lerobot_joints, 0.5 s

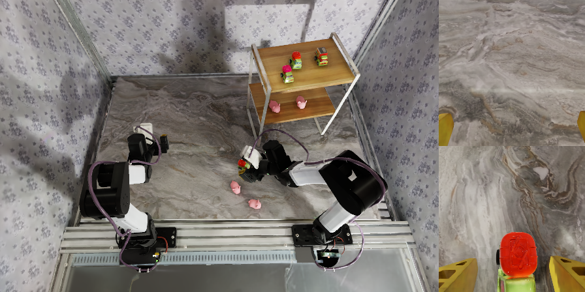R joints 35 94 28 22 -21 -19, 262 -50 22, 35 68 -65, 89 -46 -1, 57. L joints 2 90 23 38 1 1, 381 325 61, 87 4 -49, 4 -100 -2, 93. Camera -149 33 951, 48 1 -88, -1 -100 -2
{"right_j1.pos": 34.8, "right_j2.pos": 94.0, "right_j3.pos": 28.4, "right_j4.pos": 22.2, "right_j5.pos": -21.5, "right_j6.pos": -19.1, "right_grip.pos": 61, "left_j1.pos": 1.8, "left_j2.pos": 89.8, "left_j3.pos": 22.8, "left_j4.pos": 38.2, "left_j5.pos": 0.9, "left_j6.pos": 1.0, "left_grip.pos": 100}

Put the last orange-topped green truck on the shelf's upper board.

{"right_j1.pos": 34.9, "right_j2.pos": 94.3, "right_j3.pos": 28.1, "right_j4.pos": 22.5, "right_j5.pos": -20.4, "right_j6.pos": -18.3, "right_grip.pos": 62, "left_j1.pos": 1.8, "left_j2.pos": 89.8, "left_j3.pos": 22.8, "left_j4.pos": 38.2, "left_j5.pos": 0.9, "left_j6.pos": 1.0, "left_grip.pos": 100}
